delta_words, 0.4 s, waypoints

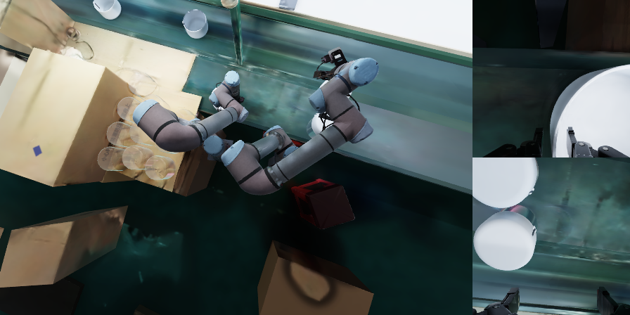R 359 796 430, 7 89 45, -99 -1 17, 87. L -105 1151 474, -5 100 2, -95 -5 31, 30. Camera 1208, -8 99 8, 100 8 0

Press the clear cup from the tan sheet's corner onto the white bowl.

R left 6 down 2 tipaway 0 close 40 L up 2 tipaway 0
